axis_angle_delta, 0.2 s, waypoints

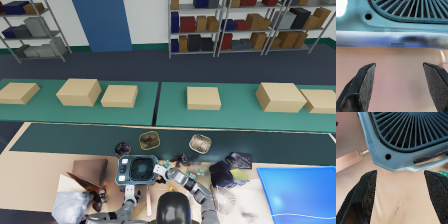R 299 100 89, 19 62 -76, 96 -29 0, 52. L 224 241 56, 73 4 -68, 7 -100 2, 53. Camera -61 10 1081, 67 3 -74, 2 -100 -2

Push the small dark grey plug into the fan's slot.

right position: 0.0 0.2 0.5; rotation: 0.95 -0.30 0.05 0.9; gripper: 5.3
left position: -1.0 0.1 -0.9; rotation: 0.16 0.99 -0.04 2.5; gripper: 5.4
